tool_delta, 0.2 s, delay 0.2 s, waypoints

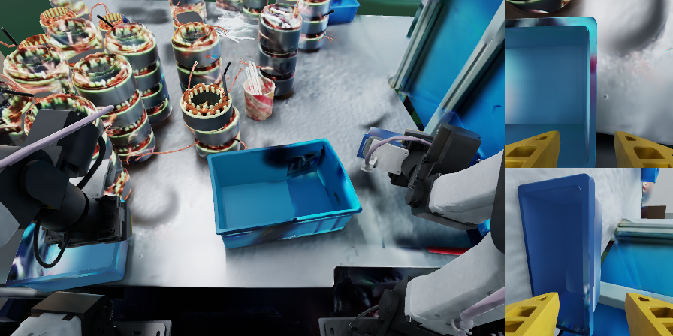R 338 479 447, 15 44 89, 15 -90 42, 44. L -234 448 231, -5 96 28, 99 1 17, 36. Camera 569, 1 77 63, 100 -1 0

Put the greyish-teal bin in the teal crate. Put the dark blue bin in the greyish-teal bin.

R499502537501500501501 L503499536499500502499
